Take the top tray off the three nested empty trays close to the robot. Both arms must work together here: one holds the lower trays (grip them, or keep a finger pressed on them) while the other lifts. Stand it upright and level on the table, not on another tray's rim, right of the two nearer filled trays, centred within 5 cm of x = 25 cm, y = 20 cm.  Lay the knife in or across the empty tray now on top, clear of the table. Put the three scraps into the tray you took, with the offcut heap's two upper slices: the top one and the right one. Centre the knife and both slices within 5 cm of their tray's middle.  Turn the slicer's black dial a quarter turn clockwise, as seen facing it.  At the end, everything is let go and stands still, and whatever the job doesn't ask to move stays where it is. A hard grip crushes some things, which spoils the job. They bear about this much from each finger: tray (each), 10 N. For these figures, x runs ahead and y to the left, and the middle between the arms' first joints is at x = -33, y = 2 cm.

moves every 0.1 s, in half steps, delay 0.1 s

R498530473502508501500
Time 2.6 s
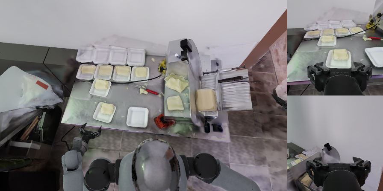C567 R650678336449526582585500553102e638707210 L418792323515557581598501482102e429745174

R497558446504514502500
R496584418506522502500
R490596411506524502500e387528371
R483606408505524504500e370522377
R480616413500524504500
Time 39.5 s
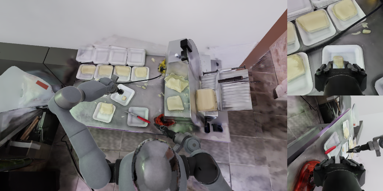C567 R518797321432550554461413531015e614755203 L456820394520594528587496450035e411681319

L499524497
L498522499
L498512499499500502514
L500504500499500502509e509498504
L498502499500500500506
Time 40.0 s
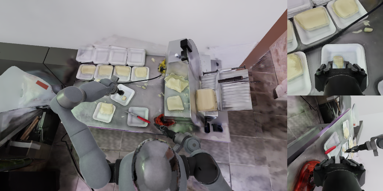C567 R518797321432550554461413531015e614755203 L456823393520594527587496450044e411683320

hold
hold
hold
L504470502
L508440501
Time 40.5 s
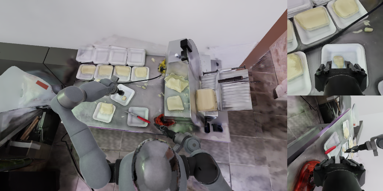C567 R518797321432550554461413531015e614755203 L456822393520594527587496450044e413683321

L540448513494466498500
L570476515487432494500
L597494513483426493495
L593500522483424495495
L594500529485422496494e491660522
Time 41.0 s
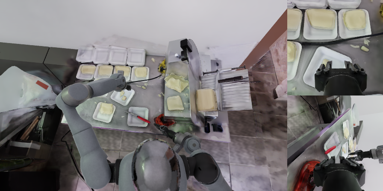C567 R518797321432550554461413531015e614755203 L472815397508597524599491504041e420688324

L596498530485418494500e489728511
L600500525481406490500e540712513
L608498522478398486500e601664519
L593502516481416488500e608598516
L562504518486438492500
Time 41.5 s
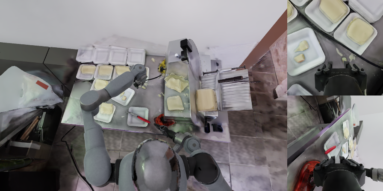C567 R518797321432550554461413531015e614755203 L497815403499599513572491569038e430721329

L522504514493468497500
L501502507498492499500
L493502501
Le501510498
Le501510498
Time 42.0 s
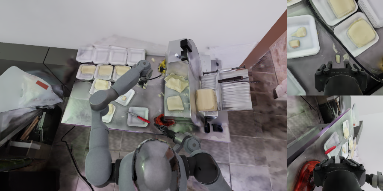C567 R518797321432550554461413531015e614755203 L499815405499599510561492579038e440725330

L504502495
hold
hold
hold
hold
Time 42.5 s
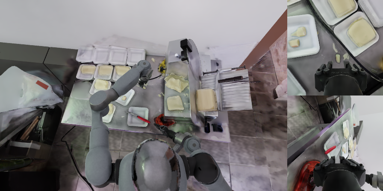C567 R518797321432550554461413531015e614755203 L500815404499600510561493579038e440726330

hold
hold
L501526503500496500500
L500554504500494500500
L498558504e525552487
L493544506e522552485
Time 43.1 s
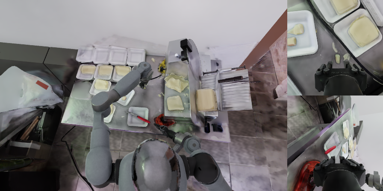C567 R518797321432550554461413531015e614755203 L500823405498599511560493580038e442730329

L503522499499498497472
L500506500500498500472
L499500502500500500481
L500500500500500500494
L499500502500500500494
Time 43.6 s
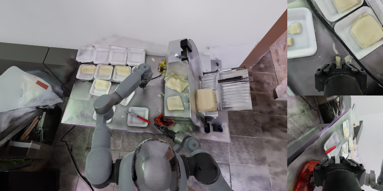C567 R518797321432550554461413531015e614755203 L500825405499600510559493580016e443735328

L499500502500500500494
L499500502500500500504
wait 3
L500474500
L500448500
L489444495503518499500
L475458487504536500500e445504487
L456480477504554500500e423516476
L458492471506568496500
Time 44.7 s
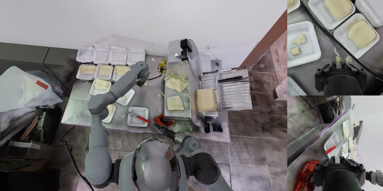C567 R518797321432550554461413531015e614755203 L494815403501599512577491564016e432733326

L449498472508570497500
L448498469509572499500
L449500467509572499500
L447500466507572499500
L444500467507570499500
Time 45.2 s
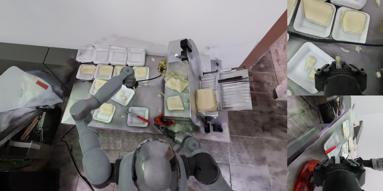C567 R518797321432550554461413531015e614755203 L482815397513598516599485506016e414724320

L419498465507580503500e527196529
L381508458506586507500e537250509
L362508452505592509500e521322492
L376516454501566507500e515386489
L409528454495540507500e517436496
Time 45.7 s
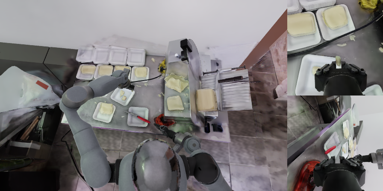C567 R518797321432550554461413531015e614755203 L473816394522596515588487454016e415691324

L451524472495512507500
L494508493
hold
hold
hold
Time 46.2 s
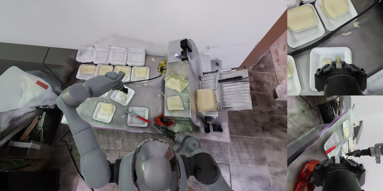C567 R518797321432550554461413531015e614755203 L467819390520597512586488450016e417685324

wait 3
L498510499
L500518500
L498524499
L497520501e536490513
L497512501500500500514e534484512
L494502504500502500509
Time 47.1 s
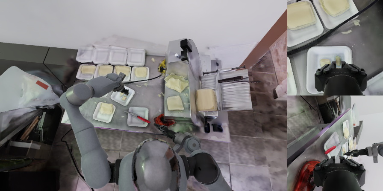C567 R518797321432550554461413531015e614755203 L467823390520597512585488449018e420685325

L494500504500500500506
L497500503
hold
hold
L501470498
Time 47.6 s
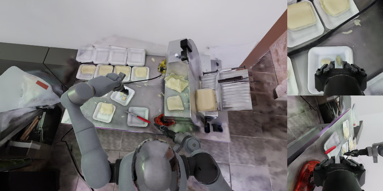C567 R518797321432550554461413531015e614755203 L467823390521597512585488449025e421683325

L503440499
L539420499501482483500
L576420491501464468500e475452472
L594424484499456461500e468462469
L599426482499454461500
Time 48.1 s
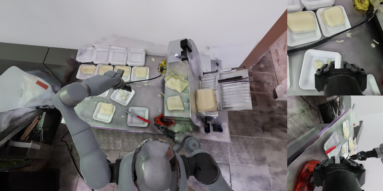C567 R518797321432550554461413531015e614755203 L479805390535592519591471470025e414677319

L603428479498452458500
L609424475498454458500e428532465
L610432471498454458500e410580466
L618436468498452454500
L625450456498456458500
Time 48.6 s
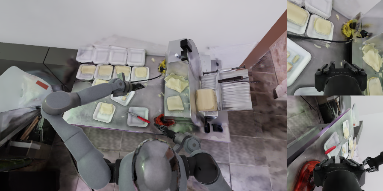C567 R518797321432550554461413531015e614755203 L505787388553574541578438511025e401687313

L629458453499460461500
L632470446499466462500
L628482444497468466500e548626529
L625492442499468467500e572636531
L623494446499466467500
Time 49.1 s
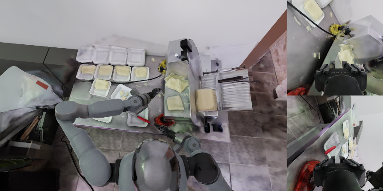C567 R518797321432550554461413531015e614755203 L536780378555556562545418534025e404721315

L602504474499478478500
L583508505499488487500e579648473
L543518538499490493500e555612469
L532522538497496497500
L510510533
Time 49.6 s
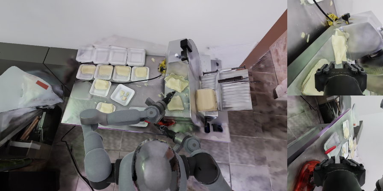C567 R518797321432550554461413531015e614755203 L555783378554550568531413539025e421748315

L502502512e507512494
L498498504e501512492
hold
hold
hold
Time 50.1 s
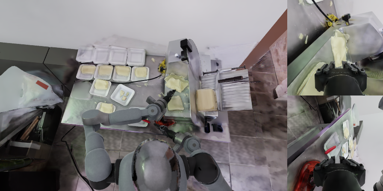C567 R518797321432550554461413531015e614755203 L555784379554550568531413539025e423750314

hold
L508506508497508501500
L515514515494518504500
L509514525495518507507
L502514525496514505507e504514491
L500510515497506503505e504524486
L497508507
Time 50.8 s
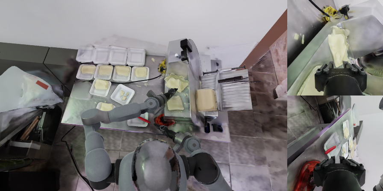C567 R518797321432550554461413531015e614755203 L558787382560555558539416538031e423749314

hold
hold
hold
L501506503
L504510506
L509508508
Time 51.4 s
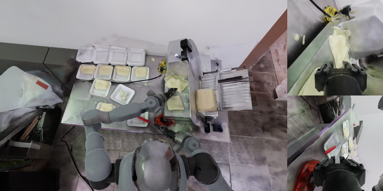C567 R518797321432550554461413531015e614755203 L559787383560555558539416538031e425751314

L509504508
L509500508e511514494
L511496511503500499500e511514494
L508492508502500496500
L504484506504500495500
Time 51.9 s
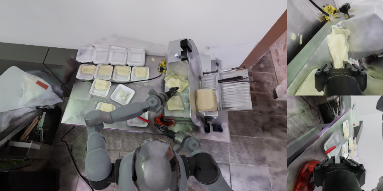C567 R518797321432550554461413531015e614755203 L561787385561554558539416537031e427753314

L507486509504500495500
L511490511504500495500
L509494510503500497494
L503498503501500498494
L501498503501500498488
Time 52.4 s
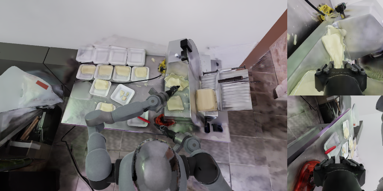C567 R518797321432550554461413531015e614755203 L563785387563550560536414535027e428753313

L502498501501500498488
L501498503500500500488
L501496503500500500490
L500496500500500500491
L500500500500500500493
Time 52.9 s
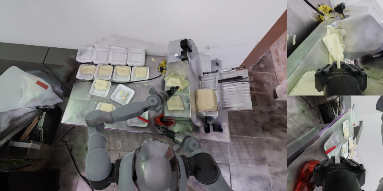C567 R518797321432550554461413531015e614755203 L563784387563550560536413534007e428753314

L500500500500500500495
hold
hold
hold
hold
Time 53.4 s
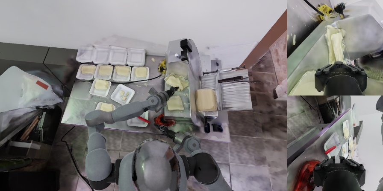C567 R518797321432550554461413531015e614755203 L563784387563550560536413534001e428753314

hold
L502480501
L506462502
L503444503505500493500
L499442502508500491500
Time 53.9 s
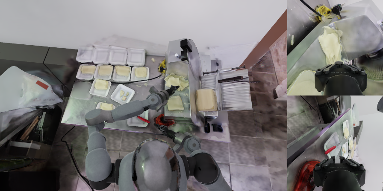C567 R518797321432550554461413531015e614755203 L564778388563548560535412533000e428752314

L491454501511500489500
L492458499514500487500e481524474
L494480498508500492500e490522478
L501496494
L501496498
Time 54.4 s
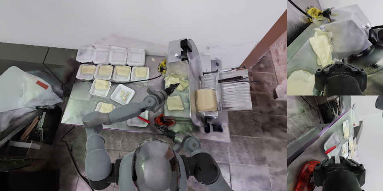C567 R518797321432550554461413531015e614755203 L562770388566539564528408527000e425755311

hold
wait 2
L491518492497494501509
L481538483497486503509
L478552475494484504516
L481552472493484506512
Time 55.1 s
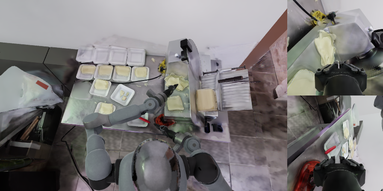C567 R518797321432550554461413531015e614755203 L558776386560542568527409532010e425758309

L483544478496486505514e516544468
L488538477497488503508e517550460
L491524485496492500505
L500502496
L499496502
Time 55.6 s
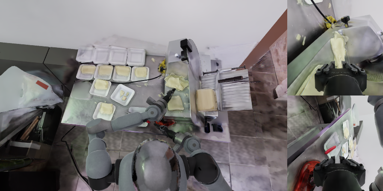C567 R518797321432550554461413531015e614755203 L555784382553545572527411536023e429766303

hold
hold
L512504503503480499500
L524508506506460496500
L535520495502474496500e609586427
L514532504494486498500
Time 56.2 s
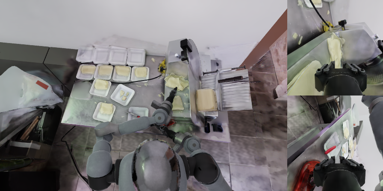C567 R518797321432550554461413531015e614755203 L560784382540542582518409537023e441772298

L499514523499492502500
L508510517e532522470
L507506520e534528462
L506512516
L504504521
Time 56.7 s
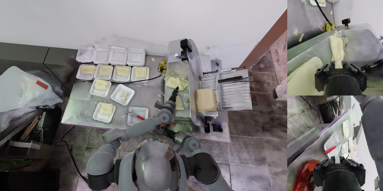C567 R518797321432550554461413531015e614755203 L561786387537542583517409538023e451779291

L507498518e522506490
L508494521e524508489
L507500518
L503502512
L500502504
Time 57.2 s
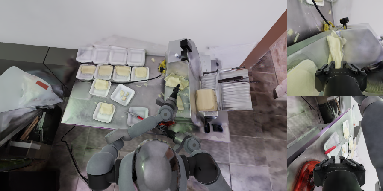C567 R518797321432550554461413531015e614755203 L562784392537542583517409538023e455779290

hold
hold
L504498506
L507496514
L503494512500500500494
L499498506500500500494
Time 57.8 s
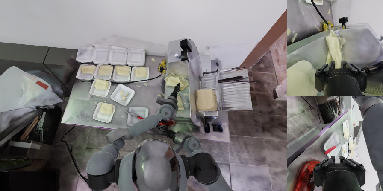C567 R518797321432550554461413531015e614755203 L563784393537542583517409538022e456779291

L501498503500500500488
L501498503500500500490
L501496503500500500491
L501496503500500500493
L502498501500500500495
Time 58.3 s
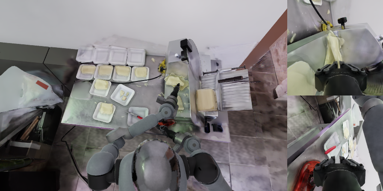C567 R518797321432550554461413531015e614755203 L563783394537542583517409538004e456778292

hold
hold
hold
L499486502
L501470503
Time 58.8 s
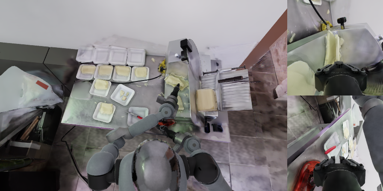C567 R518797321432550554461413531015e614755203 L563783394537543583518410539001e456778293

L495454502503500497500
L488450502506500496500
L479462498508500497500
L479468498508500497500
L488482497e494510484
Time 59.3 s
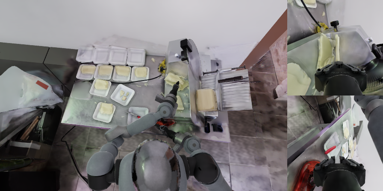C567 R518797321432550554461413531015e614755203 L560774394538539584516408535001e454777294

L496490498e504508486
hold
hold
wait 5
L464502493
L430506485503502499500
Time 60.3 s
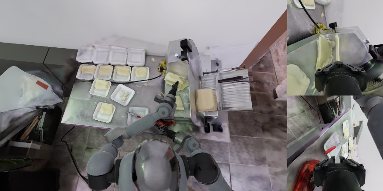C567 R518797321432550554461413531015e614755203 L557772393538537585516407534001e450779290

L404508481
L401502477e423520437
L398500478e427518427
L398506478502502496500
L398514480
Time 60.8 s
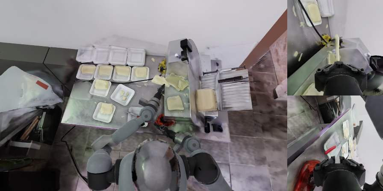C567 R518797321432550554461413531015e614755203 L531776388540537584515407533001e431782276

L398520485
L402530486503502499500e432494419
L401536488e439490413
L400546490
L403544493503500499500
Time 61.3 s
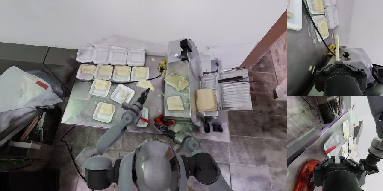C567 R518797321432550554461413531015e614755203 L506784385541535584515406532001e412778257

L403548493
L401556492
L400554494502498501500e462472440
L400556494e470474444
L415558494
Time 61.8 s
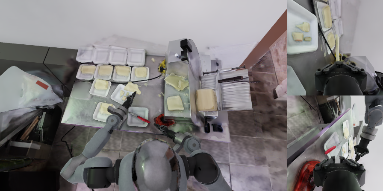C567 R518797321432550554461413531015e614755203 L482796382542532585514405529001e399771243

L427554497500500500500
L446552499
L450558500
L461552499
L466548498e507504488
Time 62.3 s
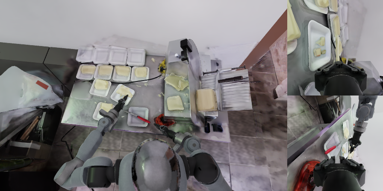C567 R518797321432550554461413531015e614755203 L469809382543532585514405528001e395767237

L478528499e508506491
L491512501
hold
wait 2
L499514502
L499528502
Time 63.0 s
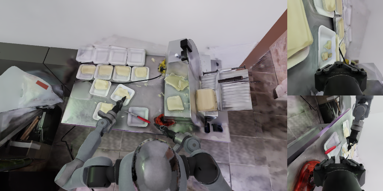C567 R518797321432550554461413531015e614755203 L466813382542532585514405528001e396768236

L501524498498500499514
L499510497498500499514
L500500500500500500511
hold
hold
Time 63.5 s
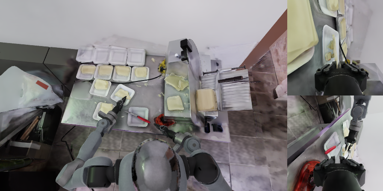C567 R518797321432550554461413531015e614755203 L466816382542532585514405529014e397768235

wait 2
L491492481
L482482462
L495458465
L512436477
L538412492
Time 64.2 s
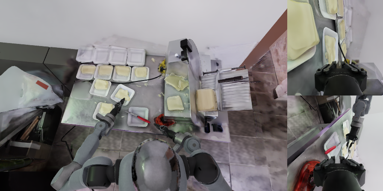C567 R518797321432550554461413531015e614755203 L464809376542533585514405529015e394765234

L556402502e514514504
L587406515500520500500e515524541
L608422522498538504500
L610442532498542506500
L613456531496542505500
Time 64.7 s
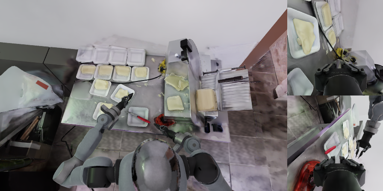C567 R518797321432550554461413531015e614755203 L487789379558535573523407527015e396767246

L616466530495544507506
L616468530495544507506
L616476528496538505505e562512624
L617482526496534505500e570504617
L623494518496532505500
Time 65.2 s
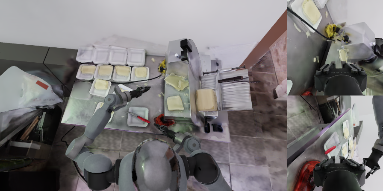C567 R518797321432550554461413531015e614755203 L519780385579541545536409519021e408770277

L621498517498528506500
L620508510495526507500
L617506511496526505500e568464596
L596514515497518503500e549462578
L575524519497508503500
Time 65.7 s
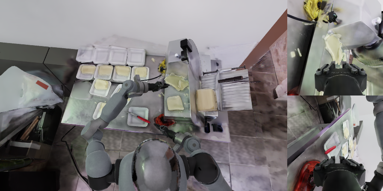C567 R518797321432550554461413531015e614755203 L549779388586544525542410511021e425766300

L557528514
L549522512
L524516510e503480523
L507508503e488480517
L495506502
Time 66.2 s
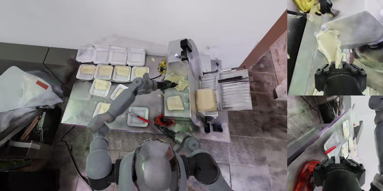C567 R518797321432550554461413531015e614755203 L559783391586545524543411512021e432763307

hold
hold
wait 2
L508510501
L514522504
L517518505e498480519
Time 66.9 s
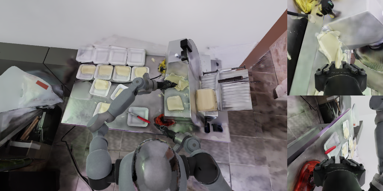C567 R518797321432550554461413531015e614755203 L560785391586545524543411512021e432761308

L517512505e492470525
L514502508
L515502506
L519498506
L518494508e503472523
